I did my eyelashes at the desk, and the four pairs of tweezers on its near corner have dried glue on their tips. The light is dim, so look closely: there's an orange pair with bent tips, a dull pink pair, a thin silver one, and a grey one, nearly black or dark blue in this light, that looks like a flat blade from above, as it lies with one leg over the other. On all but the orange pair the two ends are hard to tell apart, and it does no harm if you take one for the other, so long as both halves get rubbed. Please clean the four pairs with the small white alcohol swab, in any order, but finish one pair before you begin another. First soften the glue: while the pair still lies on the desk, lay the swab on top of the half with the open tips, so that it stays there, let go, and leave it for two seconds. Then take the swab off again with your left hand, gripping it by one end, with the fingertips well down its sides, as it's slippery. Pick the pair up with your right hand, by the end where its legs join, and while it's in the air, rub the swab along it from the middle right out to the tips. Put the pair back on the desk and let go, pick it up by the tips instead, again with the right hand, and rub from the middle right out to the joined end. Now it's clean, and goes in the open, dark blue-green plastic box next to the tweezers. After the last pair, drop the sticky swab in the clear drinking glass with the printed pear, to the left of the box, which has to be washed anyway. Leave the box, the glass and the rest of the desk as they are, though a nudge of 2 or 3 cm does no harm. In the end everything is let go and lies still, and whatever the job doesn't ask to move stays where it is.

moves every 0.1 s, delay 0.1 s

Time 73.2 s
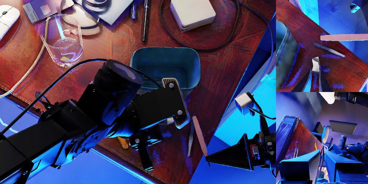C569 R536657280408540493462409481008 L515662296566572521522508403012

R496501529521475477500 L476504487501510509500
R497501533524471473500 L485503490500507505500
R497501538528468471500 L493500494500504502500
R498501541529467469500 L498499496
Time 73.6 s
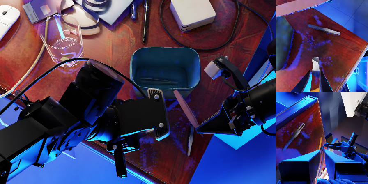C569 R533654296429568482454435439007 L508664294561577516513510401012

R499500542530466468500 L500498497
R500500543530466468500 L500498497
R502500541528469469500 L500498497
R504499539526472471500 L500498497
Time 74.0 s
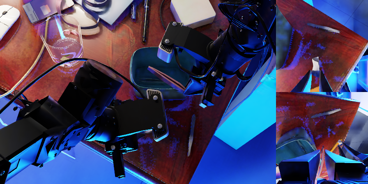C569 R528650317470595493477485404007 L508663293561577516513510401012

R506502533522477475500 L501498497
R506506528518481479500 L501498498
R507517520510488485500 L501499498
R507526514505494490500
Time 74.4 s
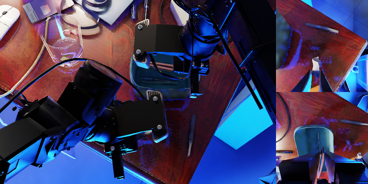C569 R527651325489599503498503400007 L508663293561577515512510401012

R508533511501499493500
R507534510500500494500
R507528508500501495500
R507520508501501495500
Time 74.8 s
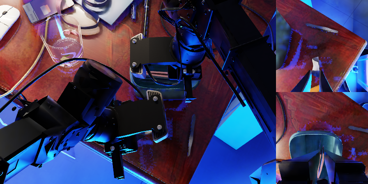C569 R527664325493600499500499400007 L508663293562577515512510401012

R507509508502501496500
R507504507503501496500
R507500507503501497500
R507499507503501497500
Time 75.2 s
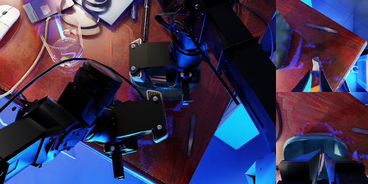C569 R527667326493600498500498400007 L508663293562577515512510401012

R507499506503501497514
R507500505503501496507
R506500504502501497500
R503498503
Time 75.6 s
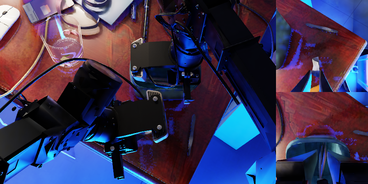C569 R528667327496600499500499400015 L508663293562577515512510401012

R502498502
hold
hold
R500492500501500500500
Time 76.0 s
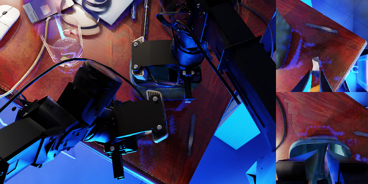C569 R529667327496600500500500400015 L508663293562577515512510401012

R500485500503500501500
R500473499505500502500
R500464499506500503500
R500464499505500502500
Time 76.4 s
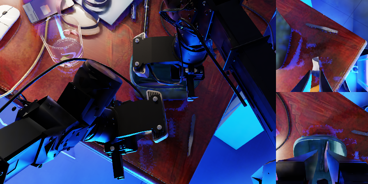C569 R529658327494600506500506400015 L508663293562577515512510401012

R500468499503501502500
R505474496501509501500
R509479495499517501500
R517492494498529501500
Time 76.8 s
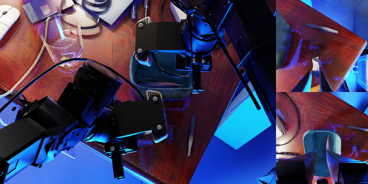C569 R531647326494599509486508401015 L508663293562577515512510401012

R522503493498537501500
R525513495499546501500 L501500501
R526515498500552502500 L502500500
R527517498501555502500 L514501500501503503500
